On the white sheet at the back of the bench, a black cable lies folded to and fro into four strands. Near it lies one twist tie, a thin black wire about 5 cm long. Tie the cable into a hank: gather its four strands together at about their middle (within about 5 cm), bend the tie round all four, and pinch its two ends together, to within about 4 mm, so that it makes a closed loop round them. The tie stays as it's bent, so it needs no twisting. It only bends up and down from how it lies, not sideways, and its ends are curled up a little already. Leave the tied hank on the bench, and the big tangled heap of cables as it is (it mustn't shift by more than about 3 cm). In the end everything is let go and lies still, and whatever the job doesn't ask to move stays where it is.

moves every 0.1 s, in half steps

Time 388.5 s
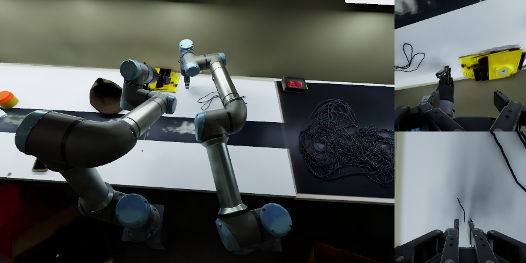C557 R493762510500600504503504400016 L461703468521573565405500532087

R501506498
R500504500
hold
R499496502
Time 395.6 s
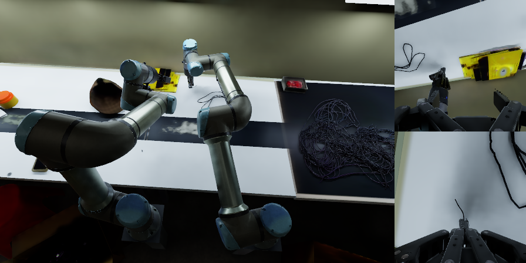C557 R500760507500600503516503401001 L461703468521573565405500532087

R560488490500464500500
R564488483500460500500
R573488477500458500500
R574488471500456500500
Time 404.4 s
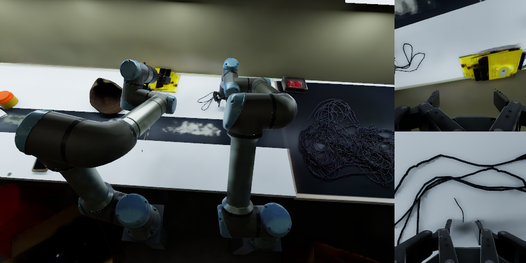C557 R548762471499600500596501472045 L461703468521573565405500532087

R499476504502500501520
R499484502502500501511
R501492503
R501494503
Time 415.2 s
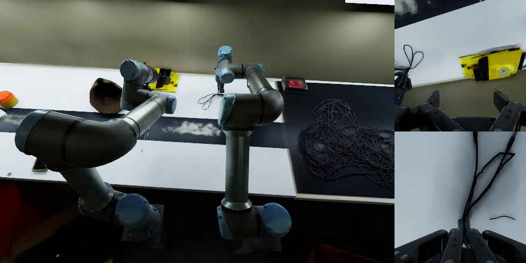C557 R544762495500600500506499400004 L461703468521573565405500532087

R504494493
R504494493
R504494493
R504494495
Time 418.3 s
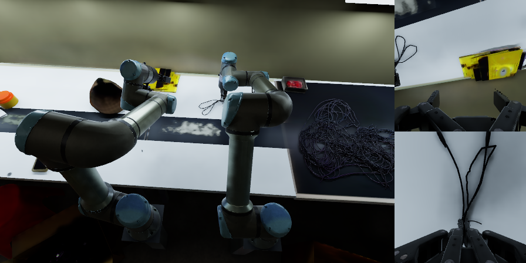C557 R548761481500600500506500400004 L461703468521573565405500532087

R501500490
R501500490
R501500490
R502500492
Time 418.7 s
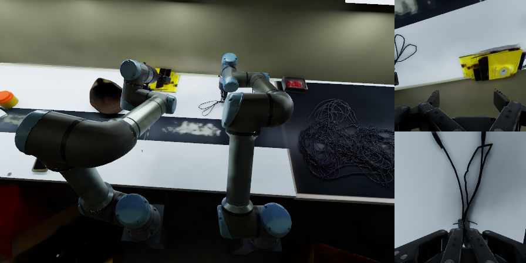C557 R548761479500600500506500400004 L461703468521573565405500532087

R502500494
R501502496
R501504496
R501504496
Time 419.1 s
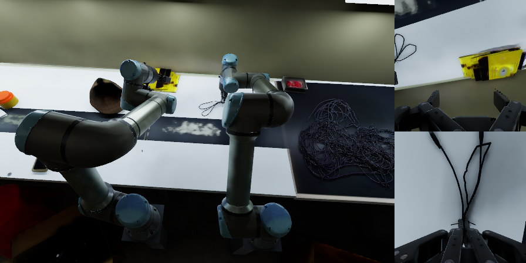C557 R549761478500600500506500400004 L461703468521573565405500532087

R501504496
R499504497
R500504500
R500506500
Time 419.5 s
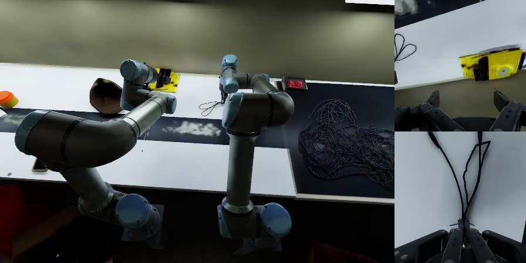C557 R549762478500600500506500400004 L461703468521573565405500532087

R500506500
R500508500
R500510500
R499512497
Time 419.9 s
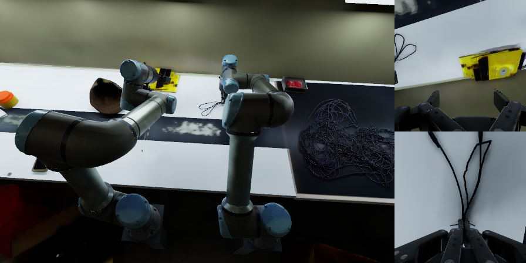C557 R549762478500600500506500400004 L461703468521573565405500532087

R499512497
R499508497
R500506500
R500506500
R500506500
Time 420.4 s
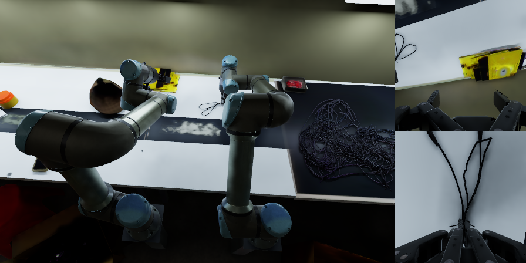C557 R549763478500600500506500400004 L461703468521573565405500532087

hold
hold
hold
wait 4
R500498500500498500514
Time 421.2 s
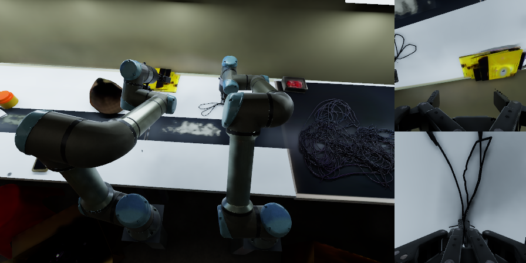C557 R549764478500600500507500400004 L461703468521573565405500532087

R500496500
R500496500500500500511
R500496500
R500496500500500500504
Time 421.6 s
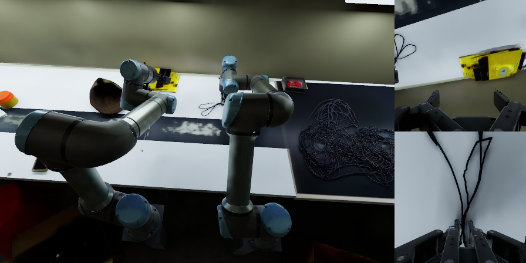C557 R549764478500600500507500400015 L461703468521573565405500532087

R500496500500500500505
R499496502500500500517
R499496502500500500511
R499496504500500500524
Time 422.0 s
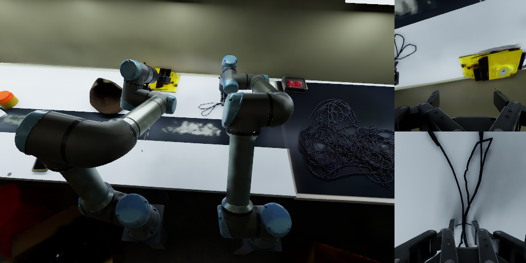C557 R549763478500600500507499400031 L461703468521573565405500532087

R499498502500500500514
R499498504500500500524
R499502502500500500514
R499502502500500500512
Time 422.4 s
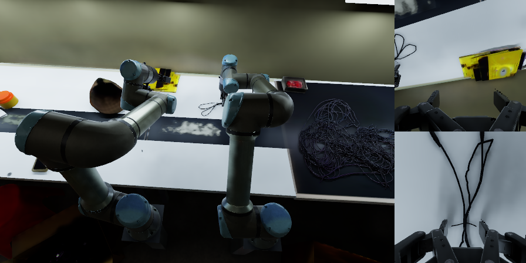C557 R549762479500600500507500400056 L461703468521573565405500532087

R500504500
R498504499
hold
hold
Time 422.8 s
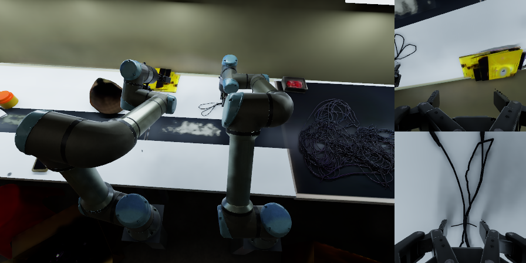C557 R549763479500600500507500400056 L461703468521573565405500532087

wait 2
R503490497
R508480494
R508480496500500500494
R505486497500500500494
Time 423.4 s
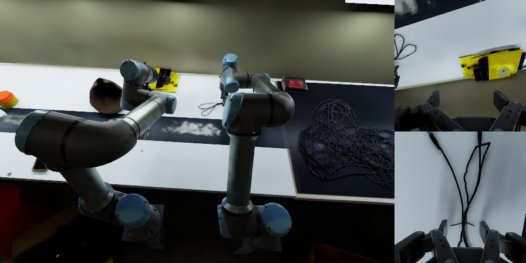C557 R549761478500600500507499400054 L461703468521573565405500532087

R503494499500500500478
R502494501500500500483
R502494501502500501484
R502496501
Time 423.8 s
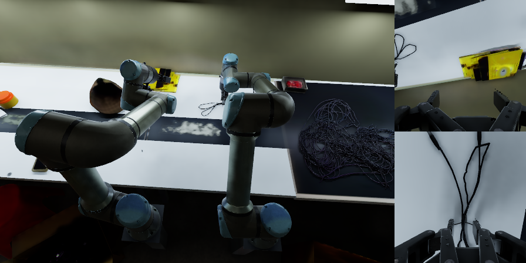C557 R549760478500600500507500400034 L461703468521573565405500532087

hold
hold
hold
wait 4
R500500500500500500484
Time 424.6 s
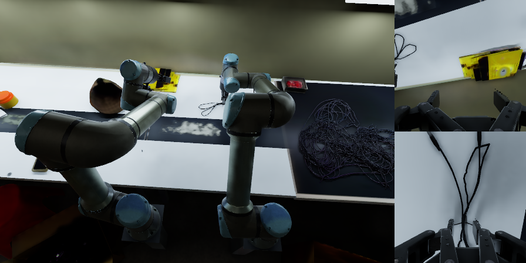C557 R549760478500600500507500400034 L461703468521573565405500532087

R500500500500500500484
R500500500500500500484
hold
hold
